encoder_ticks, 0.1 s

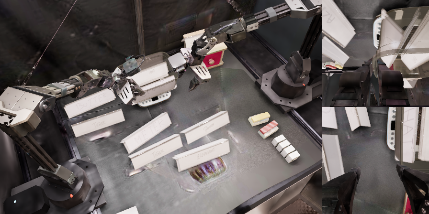R joints -19 6 13 1 51 -20, 143 -48 148, 8 33 -94, 100 0 8, 63. L joints 44 0 40 -64 33 95, 202 106 119, -5 -71 -70, 100 -7 -1, 3. Camera -388 331 928, 50 -26 -82, -46 -89 0
1835,2116,2194,2064,2632,1822,63,2549,2045,2498,1321,2421,3132,3

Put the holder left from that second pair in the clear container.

1886,2089,2258,2071,2596,1865,64,2549,2045,2498,1321,2421,3132,0
